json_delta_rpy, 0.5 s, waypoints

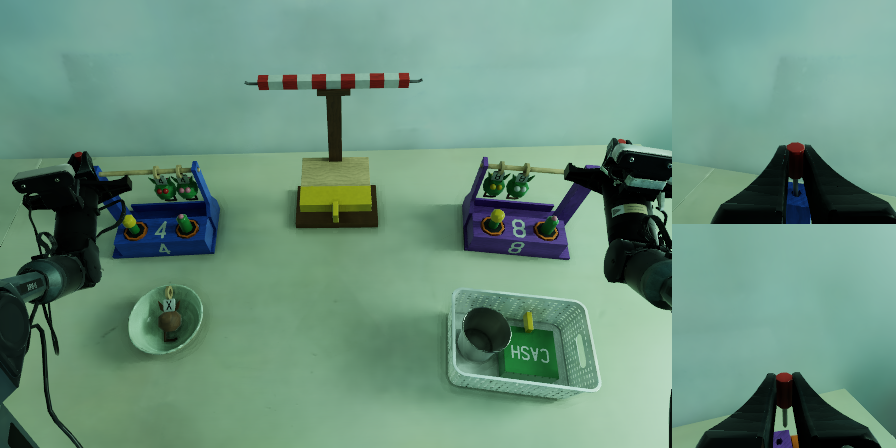R 510 -457 243, 97 -26 -2, -26 -97 1, 12. L 537 437 202, 97 24 1, 24 -97 0, 12. Camera 16 -12 766, 56 1 -83, 0 -100 -2

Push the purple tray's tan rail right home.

{"right": {"position": {"x": 1.5, "y": 5.4, "z": -14.0}, "rotation": {"roll": -0.1, "pitch": -1.6, "yaw": -1.6}, "grip": 0.04}, "left": {"position": {"x": 4.3, "y": 0.1, "z": -1.0}, "rotation": {"roll": 0.1, "pitch": -0.2, "yaw": 0.1}, "grip": 0.05}}
